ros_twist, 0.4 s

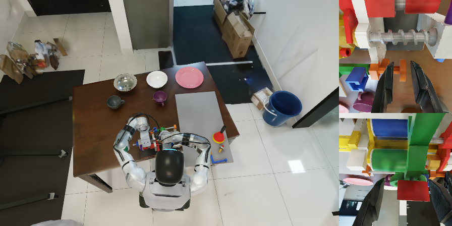R 311 47 147, 49 15 -86, -29 96 0, 66. L 318 160 114, 2 0 -100, -28 96 0, 24. Camera -181 -16 1235, 51 3 -86, 7 -100 0

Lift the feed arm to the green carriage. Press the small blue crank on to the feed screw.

right_twist: {linear: {x: 0.000, y: 0.000, z: 0.000}, angular: {x: 0.00, y: 0.00, z: 0.00}}
right_gripper: {position: 0.066}
left_twist: {linear: {x: -0.012, y: 0.074, z: 0.086}, angular: {x: -0.31, y: -0.04, z: 0.47}}
left_gripper: {position: 0.062}
